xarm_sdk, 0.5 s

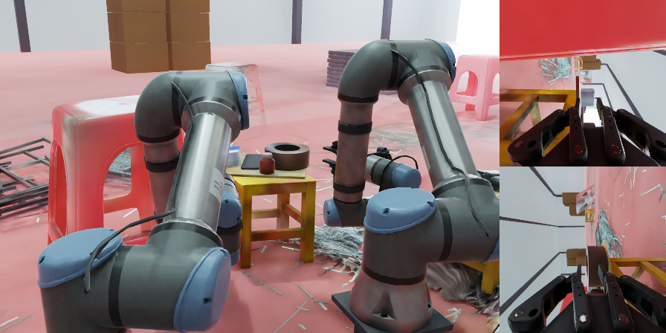R 587 -446 338, 97 22 -1, -1 0 -100, 34. L 644 -115 301, 98 -21 0, 0 0 100, 33. Camera -659 247 730, 90 -32 -29, -33 -94 0
right.set_servo_cartesian([586.8, -446.0, 338.1, -90.6, 0.0, -77.1])
right.set_gripper_position(327)
left.set_servo_cartesian([644.3, -114.7, 300.7, 89.8, 0.0, 78.0])
left.set_gripper_position(325)

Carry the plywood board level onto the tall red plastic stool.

right.set_servo_cartesian([581.8, -461.0, 319.0, -90.5, 0.0, -80.1])
right.set_gripper_position(326)
left.set_servo_cartesian([667.1, -113.0, 280.0, 89.8, 0.0, 82.2])
left.set_gripper_position(334)
